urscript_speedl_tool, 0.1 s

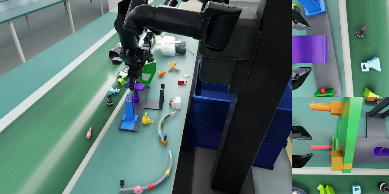R 4 694 1310, -4 96 -26, -99 0 16, 32. L -61 667 1061, -1 100 -1, 33 1 94, 84. Camera 788, 0 57 82, 100 0 0

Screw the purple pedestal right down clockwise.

speedl(in_tool([0.000, 0.000, 0.000, 0.00, 0.00, 0.00]), a=5) # right
rq_move(178) # right
speedl(in_tool([0.000, 0.000, 0.000, 0.00, 0.00, 0.00]), a=5) # left
rq_move(52) # left
